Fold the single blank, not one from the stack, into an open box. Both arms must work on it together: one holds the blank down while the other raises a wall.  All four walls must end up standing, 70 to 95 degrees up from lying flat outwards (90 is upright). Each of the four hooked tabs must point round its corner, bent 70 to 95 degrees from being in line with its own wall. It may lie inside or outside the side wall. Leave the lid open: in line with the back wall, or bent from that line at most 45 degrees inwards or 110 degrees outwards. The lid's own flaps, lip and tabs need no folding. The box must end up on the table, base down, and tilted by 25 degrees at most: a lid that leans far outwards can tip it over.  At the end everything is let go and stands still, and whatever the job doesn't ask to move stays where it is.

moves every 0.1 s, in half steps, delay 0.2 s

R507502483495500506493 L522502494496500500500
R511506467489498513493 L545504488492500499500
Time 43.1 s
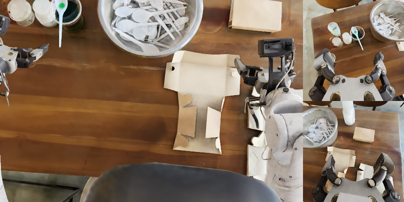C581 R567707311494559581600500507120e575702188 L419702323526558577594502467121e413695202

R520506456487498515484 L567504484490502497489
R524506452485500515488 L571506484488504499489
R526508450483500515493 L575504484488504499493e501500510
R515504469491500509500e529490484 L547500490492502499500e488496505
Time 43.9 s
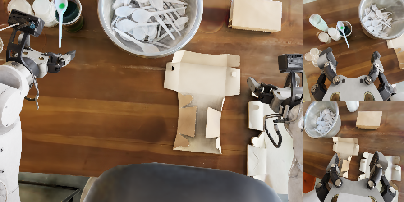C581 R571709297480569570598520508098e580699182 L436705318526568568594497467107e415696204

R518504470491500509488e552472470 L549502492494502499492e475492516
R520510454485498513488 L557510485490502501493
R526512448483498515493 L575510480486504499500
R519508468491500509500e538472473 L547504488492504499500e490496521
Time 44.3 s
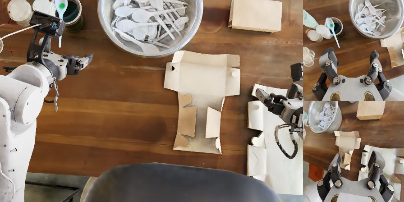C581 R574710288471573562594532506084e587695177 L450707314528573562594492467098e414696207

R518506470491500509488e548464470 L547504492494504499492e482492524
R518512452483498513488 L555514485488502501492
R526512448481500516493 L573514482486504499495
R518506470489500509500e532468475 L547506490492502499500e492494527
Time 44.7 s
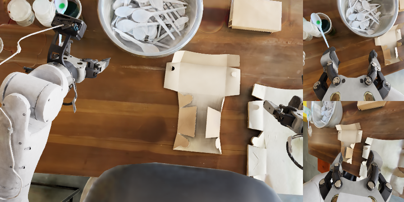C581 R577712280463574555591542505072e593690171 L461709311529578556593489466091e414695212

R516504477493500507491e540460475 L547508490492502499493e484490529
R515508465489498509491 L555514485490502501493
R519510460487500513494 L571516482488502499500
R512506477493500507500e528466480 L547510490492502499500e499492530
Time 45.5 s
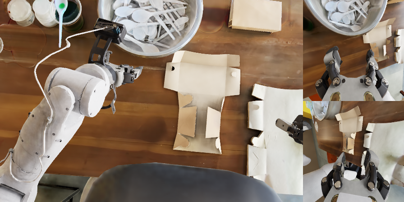C581 R582713269452575545584554499060e603679164 L483714306531585543593482468076e417693225

Re533460491 L540510493494504501493
R502504496 L555516487488502501493
L571518480486502499500e528488544
L543510490492502501500
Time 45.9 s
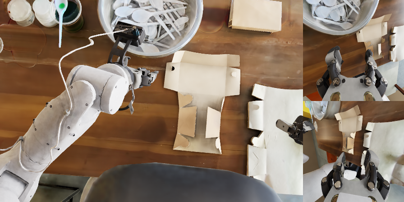C581 R582714268453576545585553499060e606675163 L493717303533587536592478468069e418691232

Re526466496 L543510490492502501492
Re528462494 L559516485488502499492e529488532
R502504496 L571518480486504497500e535488533
L540510493494502501500
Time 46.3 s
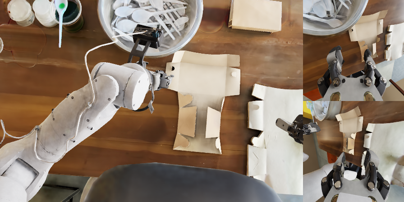C581 R582713269452575545584554499060e608673162 L504720300534590528592475469062e424689239

L541512491494500501500
L557520485492500499500
Re514478499 L571522480490502499500e546490520
Re514480499 L543514488494502501500e522486522
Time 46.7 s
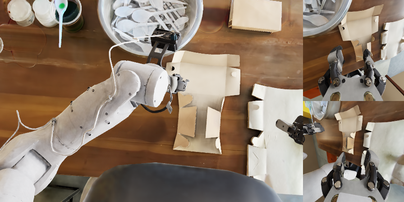C581 R582714268453576545585553499060e609671162 L515723297535591522591473470060e430688243

L540514493496502500494
L555522487492500499494
L568526478488502499500
L541516487494502501500
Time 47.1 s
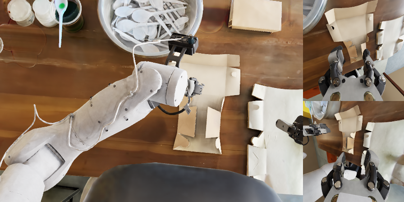C581 R582714268453576545585553499060e610669162 L526727295535592517591470471056e438687245

L539516489494500501500
L549522488492500499500e541488507
L555522483492502499500e543486506
L539520491494502501500
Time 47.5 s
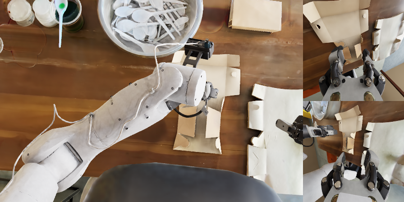C581 R582713268453576545585553499060e611669162 L536731292536593511591468473054e447686245

Re506490499 L524510494
Re508488499 L518508496496500500494
L522508496496500500494
L524508494
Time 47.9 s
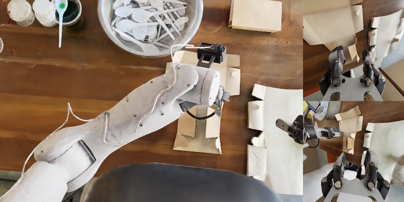C581 R582713269453576545584554499060e611668162 L543734290536593507590467473053e453684246

L518506496
L516506495498500498500e507490509
L514504497e505490512
L508506501498500502500
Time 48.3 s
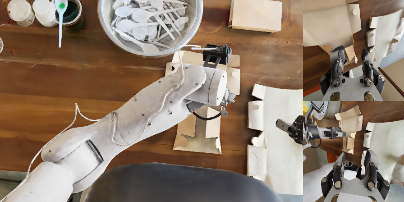C581 R582713268453576545585553499060e611667162 L547736288537593505590466474049e457683246

L512506497
L514504497
L506502499
hold
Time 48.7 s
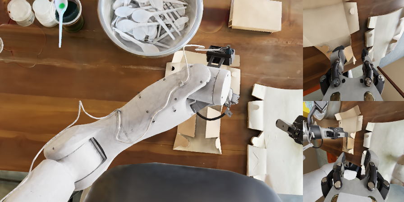C581 R582713268453576545585553499060e612667162 L549737288536593504590466474049e458682247

hold
hold
L496524498500500500493
L490550497500500500493
L499566492498500500490
